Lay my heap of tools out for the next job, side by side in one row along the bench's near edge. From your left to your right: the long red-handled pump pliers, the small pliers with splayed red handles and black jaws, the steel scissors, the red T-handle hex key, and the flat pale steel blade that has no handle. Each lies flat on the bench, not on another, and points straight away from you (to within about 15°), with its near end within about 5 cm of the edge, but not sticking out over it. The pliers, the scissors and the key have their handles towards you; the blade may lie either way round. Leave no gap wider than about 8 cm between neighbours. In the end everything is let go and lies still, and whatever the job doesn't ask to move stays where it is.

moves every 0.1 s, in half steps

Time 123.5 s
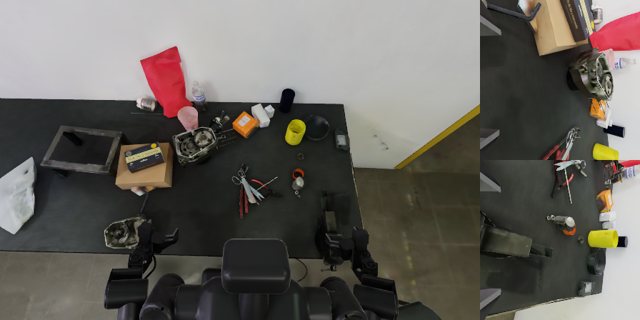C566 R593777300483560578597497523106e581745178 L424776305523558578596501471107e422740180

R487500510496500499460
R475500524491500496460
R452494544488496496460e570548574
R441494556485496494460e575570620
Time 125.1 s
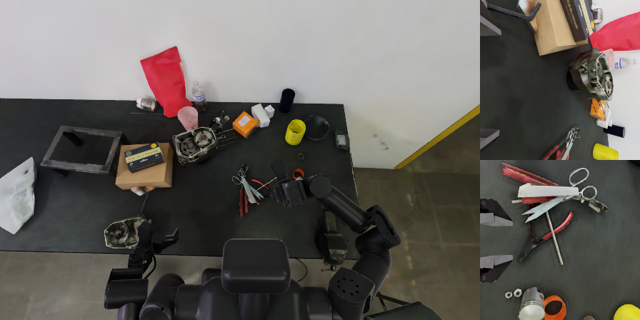C566 R532782338492597523595500532039e604736284 L424776305523558578596501471107e422740180

R377508561474494478500e362422639
R390508550478494486500
R400514540479494492500
R417524531482496494500
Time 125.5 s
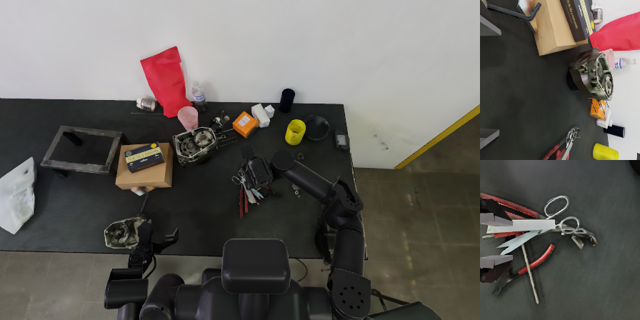C566 R510785347500600506593497536039e578725304 L424776305523558578596501471107e422740180

R433530523486498495500e393460530
R463534513492500497500e437466518
R492530511
R504520505
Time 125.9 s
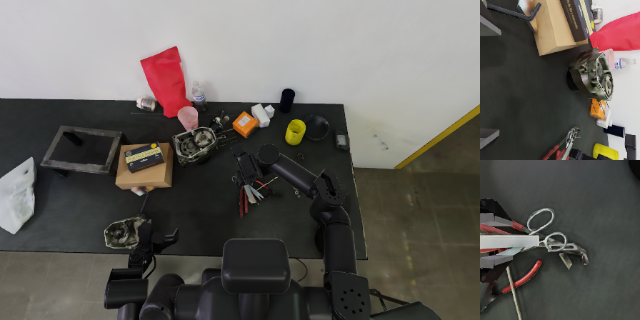C566 R504791350502600502593498536039e566721307 L424776305523558578596501471107e422740180

R500508497
hold
hold
R500514497
R500526497
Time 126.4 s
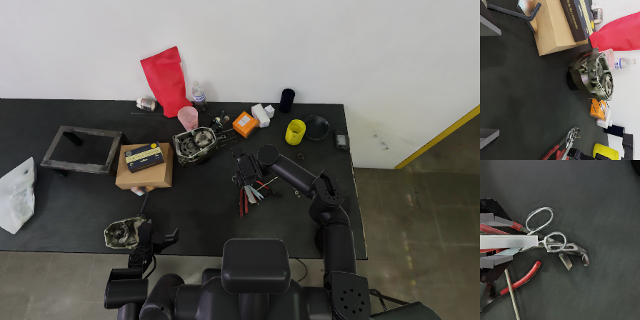C566 R504793350502600502593498536039e565722307 L424776305523558578596501471107e422740180

R500530497
R500528497e490492503
R501522498e492488504
R506514502
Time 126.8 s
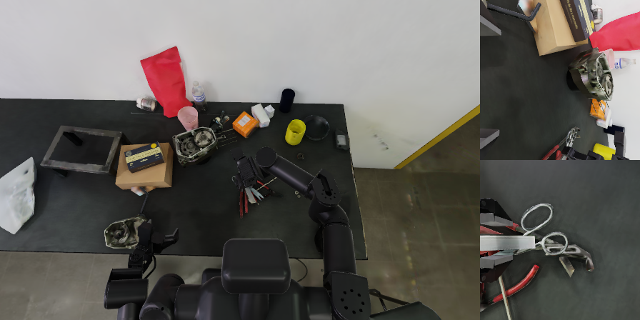C566 R503798349502600501593498537039e564721307 L424776305523558578596501471107e422740180

R502506501501498498461
R500502500498498499461
R500502500498500499474
R499500502500500500479
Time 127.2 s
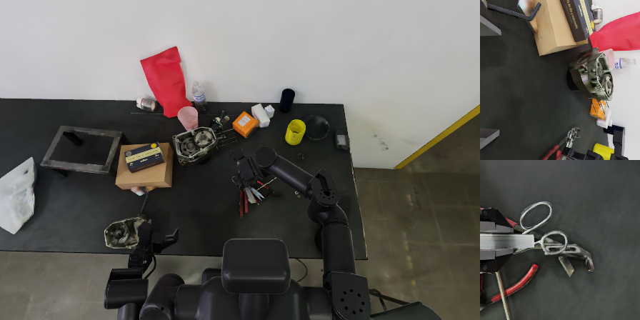C566 R504799349502600501593498537021e563721307 L424776305523558578596501471107e422740180

R500500500500500500479
R500500500500500500479
R500488500
R500478500
R500460503
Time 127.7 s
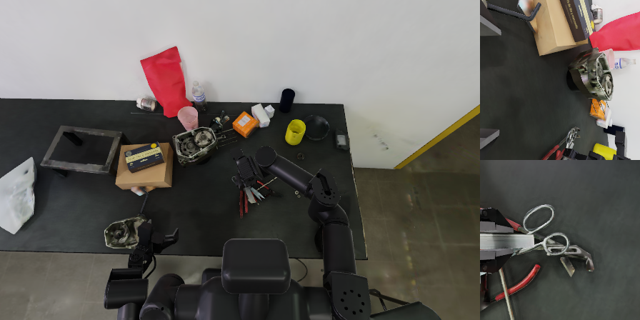C566 R504796349503600500593497538021e564720308 L424776305523558578596501471107e422740180

R502448504
R501448506
R501454506e513458510
R499474504e508466509
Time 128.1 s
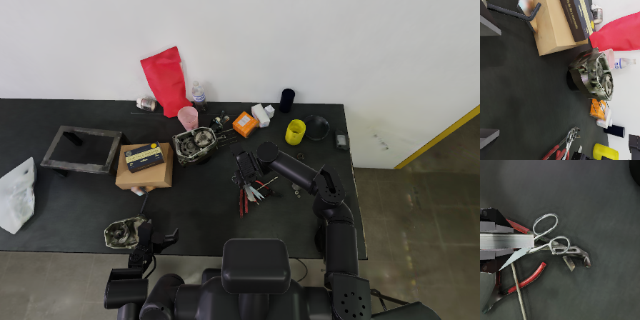C566 R503787349502600500593498537021e566715309 L424776305523558578596501471107e422740180

R507490508
R503500502
hold
hold
R512502487500504500490
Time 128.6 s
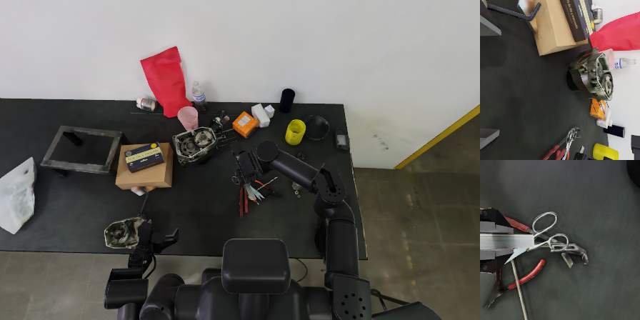C566 R504787349503600501593497537021e568714309 L424776305523558578596501471107e422740180

R523504472500508500490
R537508453500512500490
R544508441500514500490e586494484
R556512425500516500490e598490476
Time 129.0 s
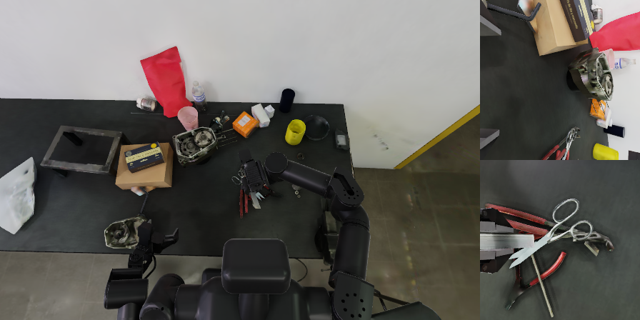C566 R510788341502600501596498529021e580715307 L424776305523558578596501471107e422740180

R569512417501518496490
R575514409500520497490
R574516403500522500490
R574516403498522499490e591498445
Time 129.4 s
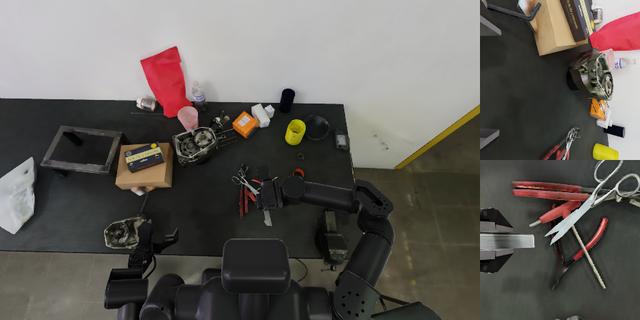C566 R526791322504600502599496511021e602716297 L424776305523558578596501471107e422740180

R573516402498520499490e582490444
R565522416501518498490
R558528421498518499490
R544542438498514499490
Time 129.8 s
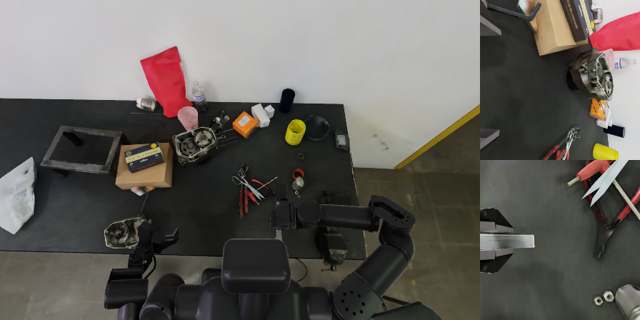C566 R538795306505600502600495498021e615716286 L424776305523558578596501471107e422740180

R532552454498508499490
R517552470e504510491
R509548484e496506502
R504534498
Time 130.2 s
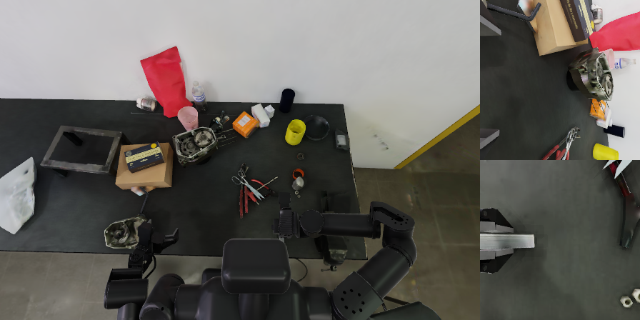C566 R542805301506600501600494495021e617718283 L424776305523558578596501471107e422740180

R500524500
R498512499500502500514
R500504497500502500513
R500502497500500500511
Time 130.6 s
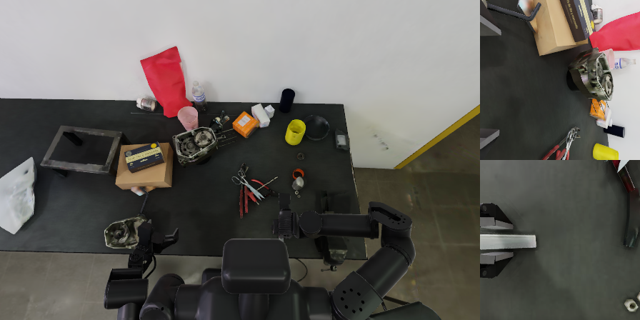C566 R542807301506600501600494494032e617719283 L424776305523558578596501471107e422740180

hold
hold
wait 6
R500482500
R500464500
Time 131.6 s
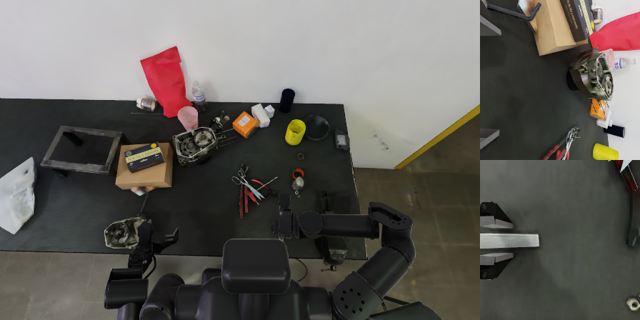C566 R542806300506600500600494495033e617718283 L424776305523558578596501471107e422740180

R494440511502496501500
R492424517500494503500
R474422548501480506492
R460428575501464508492
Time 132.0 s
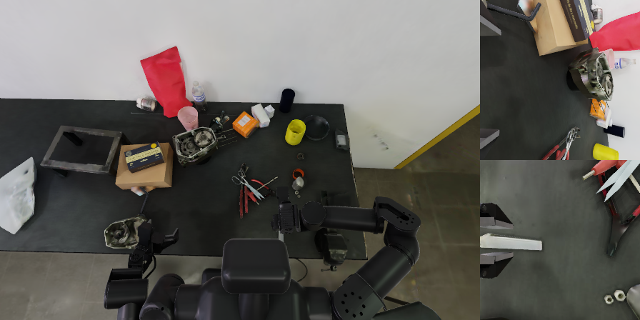C566 R539792305504600498600496506029e616712287 L424776305523558578596501471107e422740180

R442452604502454511494e439452569
R437476615502448511500e417464575
R439490616503446510500
R435494614502446511500
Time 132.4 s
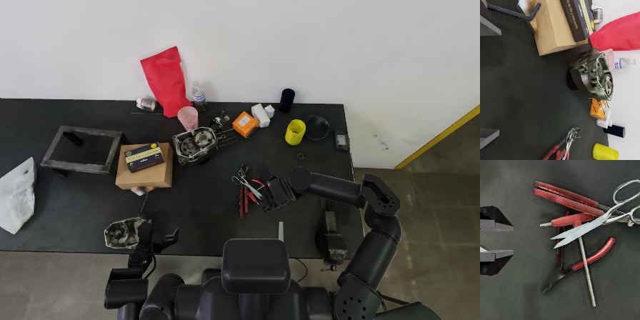C566 R528788323496600498592504539026e602707299 L424776305523558578596501471107e422740180

R436496609502450511500
R438496603504452511500
R446504582503460510500
R452512561501470508500
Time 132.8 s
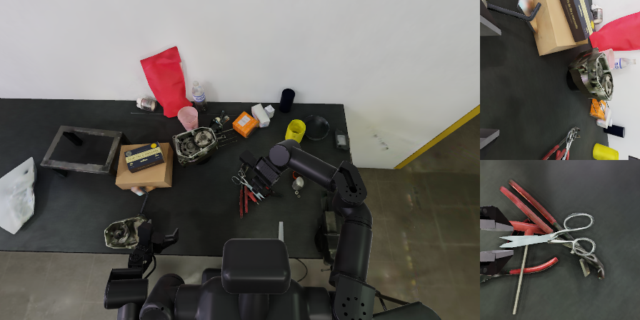C566 R516790346489599498570509571026e578707309 L424776305523558578596501471107e422740180

R466520532501484506500
R476524509498492503500
R492518501
R497506498e496492502
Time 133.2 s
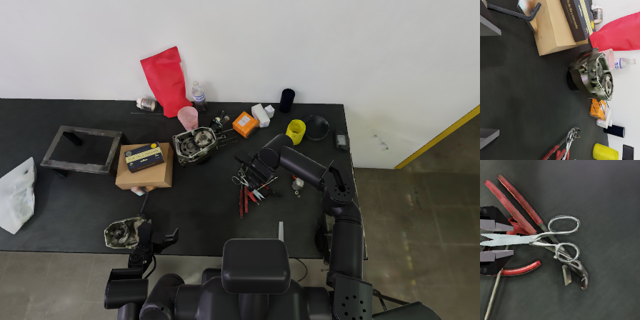C566 R512794349487599496565511575026e571709310 L424776305523558578596501471107e422740180

Re502490501
hold
R497496500
R496496499
